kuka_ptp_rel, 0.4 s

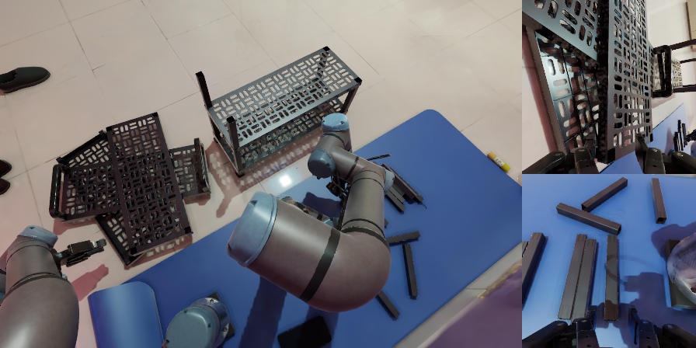R joints 30 -110 148 -114 -118 -62, 112 -402 89, -50 -6 -87, -10 99 -1, 39. L joints 122 -73 112 -96 -135 232, 369 403 123, 3 -81 -59, -9 -59 80, 48. Camera -2 24 1003, 34 -20 -92, -51 -86 0

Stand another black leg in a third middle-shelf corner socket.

R: PTP_REL {A1 -6.86, A2 6.87, A3 8.43, A4 -18.93, A5 -1.22, A6 -8.18}
R: GRIP(39.0)
L: GRIP(48.6)
